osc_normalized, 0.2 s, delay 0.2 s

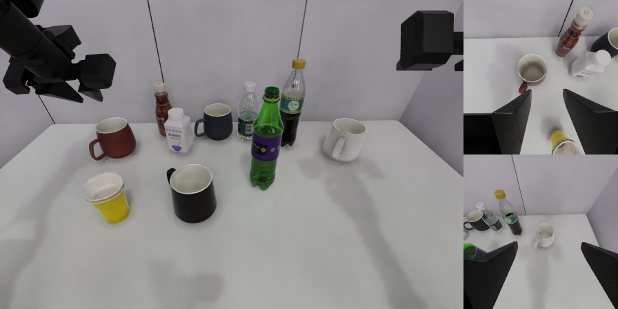R 349 -312 295, 78 -2 -62, -2 -100 0, 86. L 443 292 200, 50 -9 -86, -4 -100 8, 41. Camera 1 -7 404, 78 0 -63, 0 -100 0

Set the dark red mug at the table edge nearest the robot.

[0.000, 0.000, 0.000, 0.000, 0.000, 0.000, -1.00, 0.130, -0.020, -0.166, -0.011, 0.102, -0.027, 0.07]
